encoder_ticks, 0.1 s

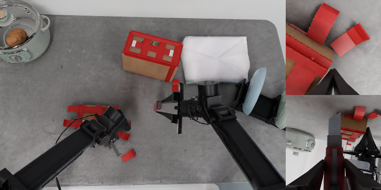R joints 11 93 61 -23 -54 115, 343 -97 156, 17 85 -50, -98 7 -20, 28. L joints -39 102 65 -43 -1 21, 265 82 35, 10 -10 -99, -87 -49 -4, 0. Camera 147 2 880, 32 -5 -95, -2 -100 5
2174,3107,2745,1789,1438,3361,28,1599,3206,2788,1560,2040,2287,0

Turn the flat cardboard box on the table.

2174,3107,2745,1789,1438,3361,0,1610,3280,2884,1540,2032,2298,0
